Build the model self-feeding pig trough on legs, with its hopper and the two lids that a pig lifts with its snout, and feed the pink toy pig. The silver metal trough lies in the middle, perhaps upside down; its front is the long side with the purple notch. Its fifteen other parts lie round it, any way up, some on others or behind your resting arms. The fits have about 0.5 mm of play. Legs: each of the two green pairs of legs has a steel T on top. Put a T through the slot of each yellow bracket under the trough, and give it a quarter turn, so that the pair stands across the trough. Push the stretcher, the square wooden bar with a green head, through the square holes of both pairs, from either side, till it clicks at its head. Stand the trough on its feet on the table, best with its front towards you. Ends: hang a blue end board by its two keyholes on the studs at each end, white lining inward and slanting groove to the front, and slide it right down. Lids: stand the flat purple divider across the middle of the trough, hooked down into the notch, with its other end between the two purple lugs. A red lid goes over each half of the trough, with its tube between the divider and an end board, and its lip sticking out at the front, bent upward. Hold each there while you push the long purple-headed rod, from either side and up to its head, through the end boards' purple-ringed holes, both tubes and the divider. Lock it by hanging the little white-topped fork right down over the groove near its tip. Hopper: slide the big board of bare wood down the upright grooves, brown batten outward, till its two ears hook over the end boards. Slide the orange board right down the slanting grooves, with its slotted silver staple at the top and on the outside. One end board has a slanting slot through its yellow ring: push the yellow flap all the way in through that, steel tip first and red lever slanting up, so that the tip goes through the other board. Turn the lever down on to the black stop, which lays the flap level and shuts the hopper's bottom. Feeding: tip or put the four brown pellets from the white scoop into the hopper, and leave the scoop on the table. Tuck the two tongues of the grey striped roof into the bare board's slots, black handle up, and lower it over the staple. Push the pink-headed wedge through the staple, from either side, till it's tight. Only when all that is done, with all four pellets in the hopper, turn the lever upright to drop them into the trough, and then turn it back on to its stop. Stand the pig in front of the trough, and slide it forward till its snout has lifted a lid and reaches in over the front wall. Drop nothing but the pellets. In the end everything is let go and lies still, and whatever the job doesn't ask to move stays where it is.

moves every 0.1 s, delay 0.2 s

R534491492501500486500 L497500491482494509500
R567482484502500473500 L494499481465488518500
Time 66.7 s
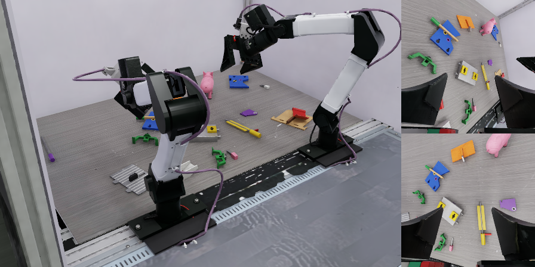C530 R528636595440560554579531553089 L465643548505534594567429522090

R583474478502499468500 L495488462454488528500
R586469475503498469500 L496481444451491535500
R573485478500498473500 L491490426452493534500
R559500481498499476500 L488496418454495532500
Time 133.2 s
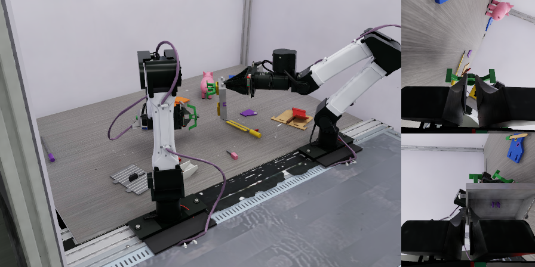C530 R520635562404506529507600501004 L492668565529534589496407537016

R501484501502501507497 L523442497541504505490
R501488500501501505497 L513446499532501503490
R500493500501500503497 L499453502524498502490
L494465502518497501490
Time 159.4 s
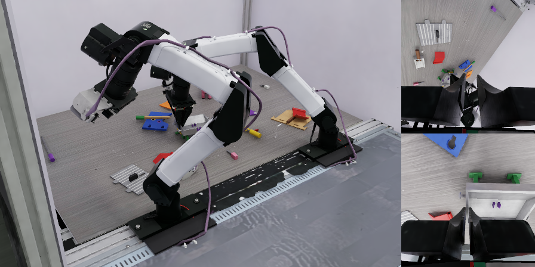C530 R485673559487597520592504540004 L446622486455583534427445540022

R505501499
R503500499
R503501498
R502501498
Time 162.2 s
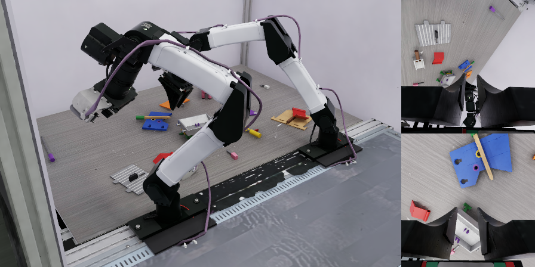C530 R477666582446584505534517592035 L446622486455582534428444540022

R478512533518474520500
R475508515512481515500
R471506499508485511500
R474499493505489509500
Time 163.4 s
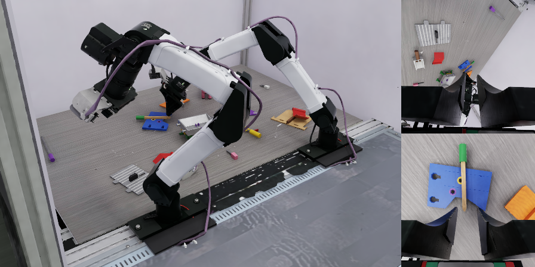C530 R469675593431573501502500600035 L446622486455582534428444540022

R498494500
R501497500
R502498501
R502498501
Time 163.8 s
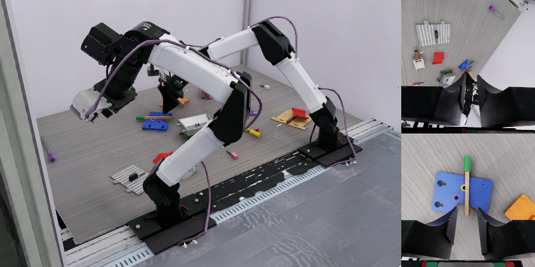C530 R467674592429570499500500600035 L446622486455582534428444540022

R502498501
R502498501
R502498501
R502498501
R502498501
R502498501
R502499501
R502499501
R502501501
R502502500
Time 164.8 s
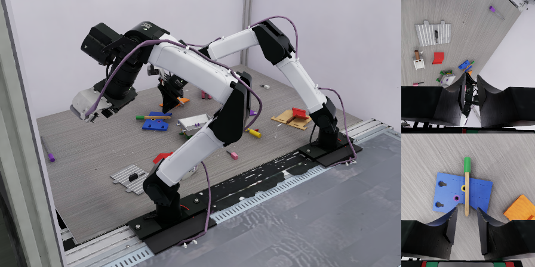C530 R467672592428569500500500600035 L446622486455582534428444540022

R502503500
R502504500
R502515498
R502525496499501498500
R501531495
R498524497
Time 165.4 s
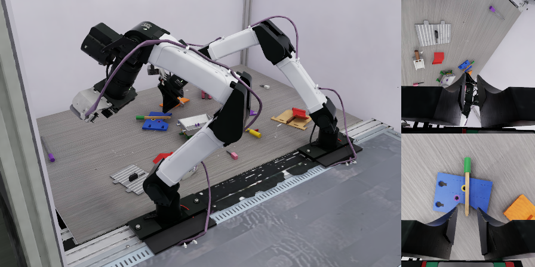C530 R468674592429570499500501600035 L446622486455582534428444540022

R486512500501502502500
R477504502502501504500
R477506502502501503500
R478511501
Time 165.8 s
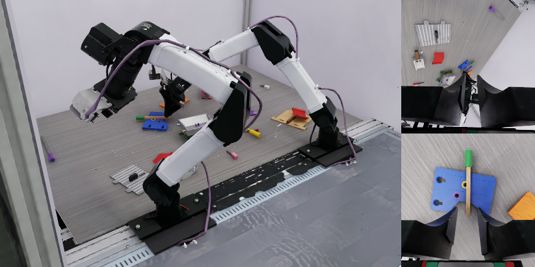C530 R468676592428570500500500600035 L446622486455582534428444540022

R485520500
R489523499
R491521499
R491516499
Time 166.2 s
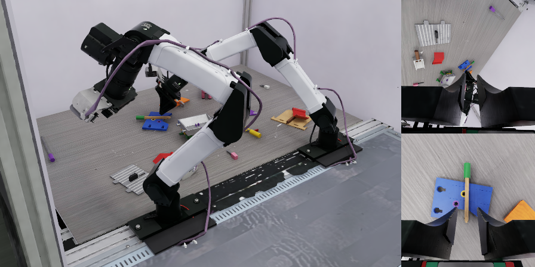C530 R464675592427568501499498600035 L446622486455582534428444540022

R491513500
R491512500
R490512500
R492512499
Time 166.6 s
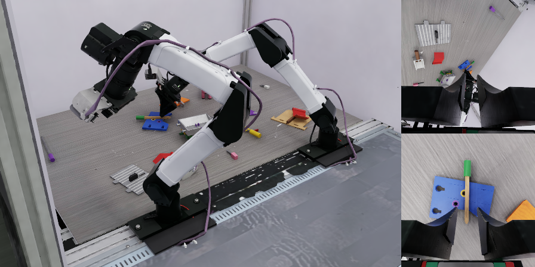C530 R464676592427568501499498600035 L446622486455582534428444540022

R496510499
R499505499
hold
hold
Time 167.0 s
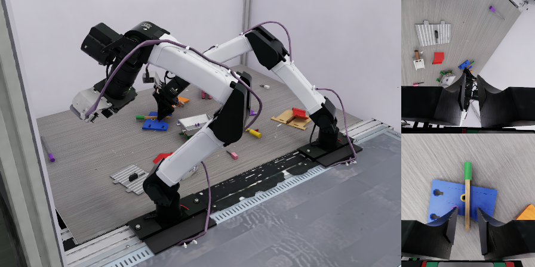C530 R462680592427568501500499600035 L446622486455582534428444540022

hold
hold
R501500501500500500465
R501500500500500500465
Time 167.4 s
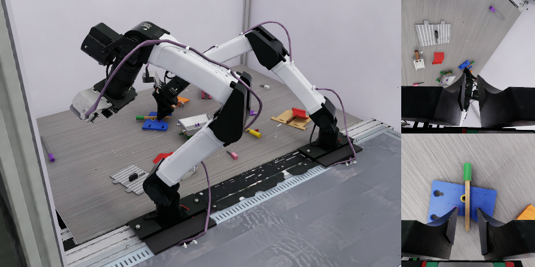C530 R462680592427568501500499600035 L446622486455582534428444540022

R501500500500500500478
R501500500500500500494
R501500500500500500494
R501500500500500500494
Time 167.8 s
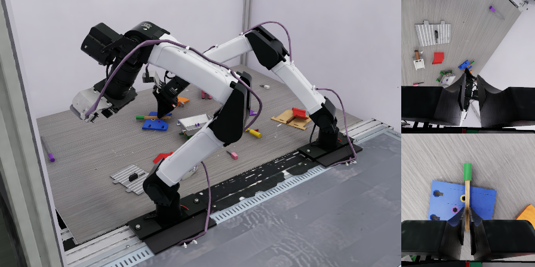C530 R462679592427568501501499600007 L446622486455582534428444540022

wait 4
R506486499499500498494 L498492522501522506500
R510472497498500496494 L496484544502544512500
R506459497499498499494 L494486556501558516506
R501445497500496502494 L492486560502563519506
R495443487509480513494 L495489557505562522508
R492445477516464523494 L499488554507562525500
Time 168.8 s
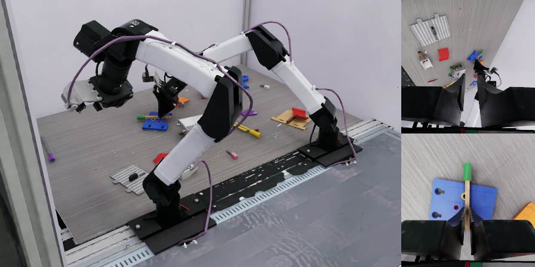C530 R463677592429570500500500600007 L445623497469582548453443567026

R495447469523454528494 L502488553511561527506
R494449467527451532494 L503488553513561527500
R495446468530453534494 L505492554516560528506
R496442467532454537494 L506494556518560528500
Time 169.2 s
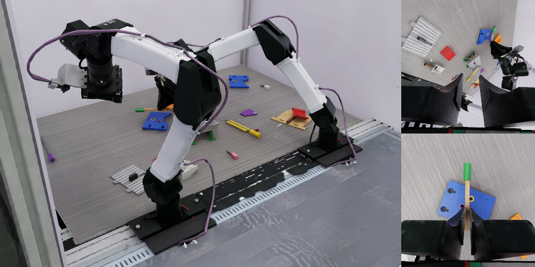C530 R463668586421559486471484594007 L444625511490577563506437578032

R500440467532457538494 L509496556522559528506
R503439466532459539494 L510496557524559528500
R506445468528465535494 L513499556527556526500
R509451470525469532494 L516502555528555524500
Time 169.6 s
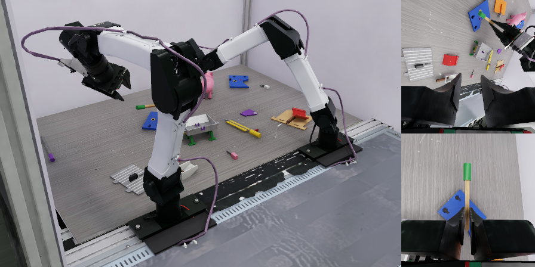C530 R464659578415542468448450569007 L446629526514570570556436553038

R510457473522474528494 L518504549527548521500
R512462474520477526494 L519504544526543518500
R509464479517481522494 L515501535523534515500
R505465484515485520494 L512499528520528512500
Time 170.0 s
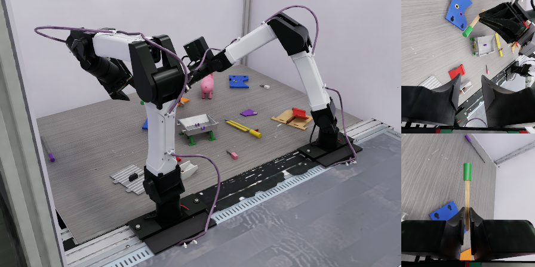C530 R466651571416531455450425543007 L451636540536562569581443509039

R502470489510489515494 L507493520516519508500
R503477491507492510494 L505489514513512505500
R505483492503494506494 L504485511511508502500
R505486492502495504494 L504484509509506501500
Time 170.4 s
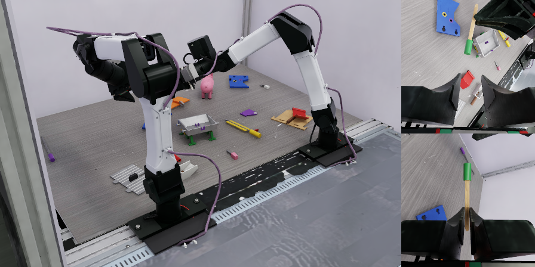C530 R466645569417525451457414529007 L453640545544559567586451487039

R506487492501495503494 L505485508508505500500
R506487493501496503494 L505485508507504499500
R505489493500496502494 L505487507506504499500
R504493495 L504490505504503499500
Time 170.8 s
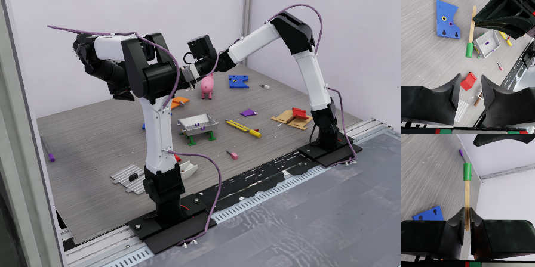C530 R467644568417523449459413527007 L453638546545557568586453482039

R502500498 L502495503
R501505500
R501506501 L500503499
R500506501 L500503499
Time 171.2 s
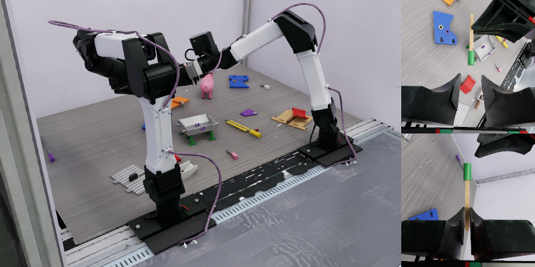C530 R468640567418521447461412525007 L454635548548553570585453477039

R500505502 L500503499
R500505502 L500502499
R500504502 L500502499
R499503501 L500502499
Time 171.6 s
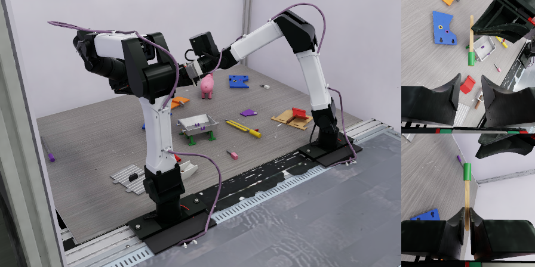C530 R468641567418522447459412526007 L454635548548553570585453477039

R499502501 L500502499
R499502501 L500501499
R499502502 L500501499
R499502501 L500501499
R499502501 L500501499
R499502501
R499502501
R499502501
R499502501
R499502501 L502509503498498499500
R499502501 L503515506498498498500
L504520508497497498500
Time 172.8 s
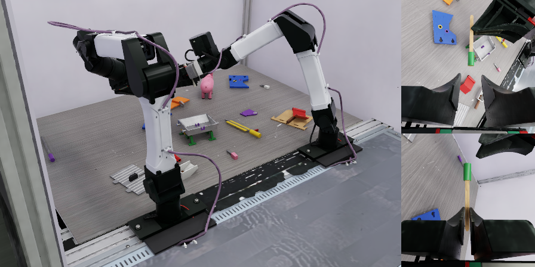C530 R468641567419522447459412526007 L454636548548554569585452478039

L502521507498497498500
L501515509
L500508511501498501500
L501504512502499501500
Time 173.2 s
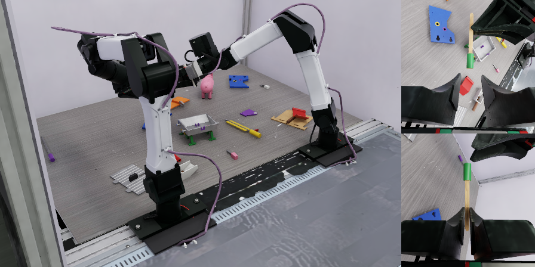C530 R468642567419523447459413526007 L456640549549554568584449481039

L501504509
L501504509502500501500
L501504509503500502500
L503504509503501502500
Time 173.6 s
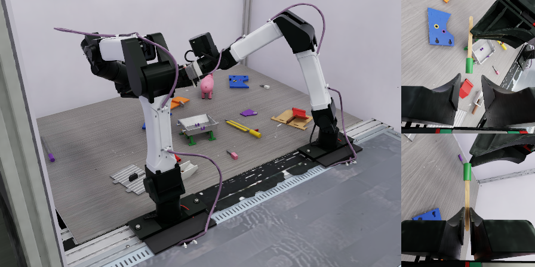C530 R468642567418523447459413526007 L458640552549554568584449480039

L502504508503501502500
L500505505
L498505504
L497506503
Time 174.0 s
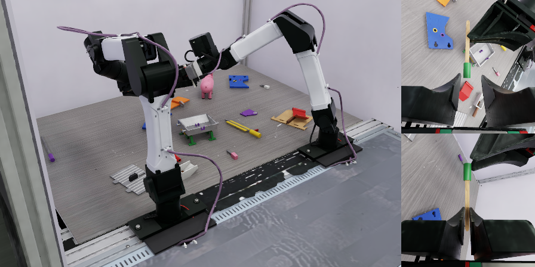C530 R468642567418523447459413526007 L459639554550553569584451477039

L498505502
L498505502
L498505501
L498503501
